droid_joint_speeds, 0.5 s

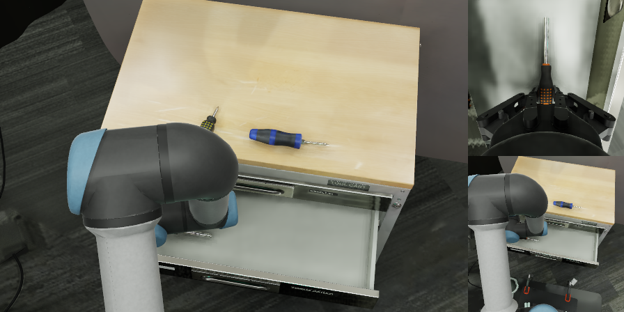R joints -162 -39 113 -165 -90 107, 470 290 -182, 0 0 -100, -100 -1 0, 28. Camera -178 -24 1294, 51 10 -86, 19 -98 0

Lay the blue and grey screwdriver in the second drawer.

[0.00, -0.14, 0.04, 0.10, 0.00, -0.01, 0.44]
